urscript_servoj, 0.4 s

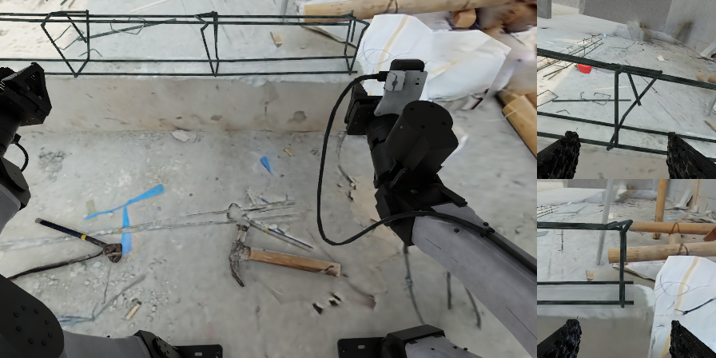R joints 9 78 42 32 10 1, 439 -171 281, 100 -3 -6, -3 -100 1, 56. L joints 39 98 62 36 40 -11, 456 429 300, 100 -4 0, -4 -98 19, 55. Camera 68 35 641, 46 -4 -89, -4 -100 2
servoj([0.1631, 1.3596, 0.7402, 0.5588, 0.1800, 0.0128]) # right
rq_move(103) # right
servoj([0.6746, 1.7128, 1.0900, 0.6243, 0.7052, -0.1841]) # left
rq_move(105) # left

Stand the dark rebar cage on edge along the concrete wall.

servoj([0.1628, 1.3595, 0.7377, 0.5590, 0.1646, 0.0154]) # right
servoj([0.6746, 1.7138, 1.0907, 0.5720, 0.7049, -0.1798]) # left
rq_move(103) # left
